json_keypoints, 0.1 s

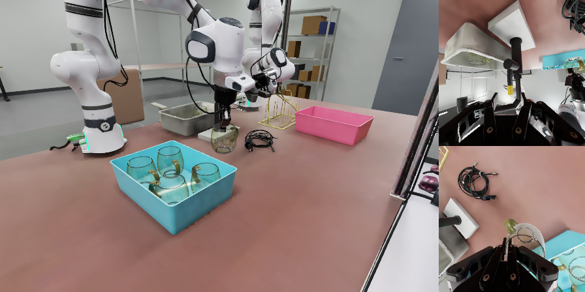R 450 -256 155, -20 13 -97, 77 -59 -24, 9. L 213 86 234, -39 -89 -23, 91 -41 2, 56. Camera 990 -823 429, -64 65 -40, 71 70 1
{"right": {"points": [473.6, -272.4, 271.1, 438.8, -248.0, 157.9, 461.0, -264.8, 151.1]}, "left": {"points": [260.2, 192.5, 261.1, 247.6, 70.1, 234.8, 178.5, 101.0, 232.9]}}

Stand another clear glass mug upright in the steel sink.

{"right": {"points": [472.0, -271.5, 274.4, 440.8, -249.5, 160.2, 456.3, -261.2, 155.5]}, "left": {"points": [260.1, 192.4, 261.1, 247.9, 69.9, 234.7, 178.4, 100.9, 232.8]}}
